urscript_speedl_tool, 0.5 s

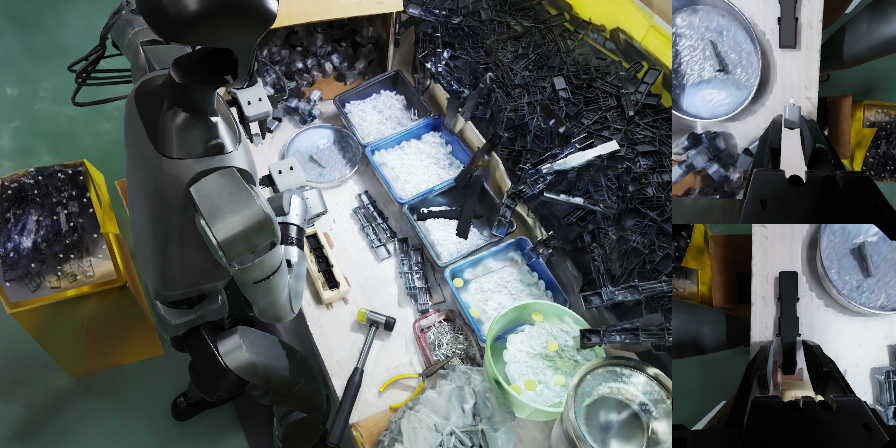R -79 980 670, -21 85 49, 93 2 37, 32. L -151 952 834, 13 92 -37, -93 -1 -36, 17. Camera 995, 0 83 55, 100 0 0

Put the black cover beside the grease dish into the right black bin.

speedl(in_tool([0.002, -0.002, -0.001, 0.00, 0.01, -0.01]), a=5) # right
rq_move(255) # right
speedl(in_tool([0.000, 0.000, 0.000, 0.00, 0.00, 0.00]), a=5) # left
rq_move(255) # left
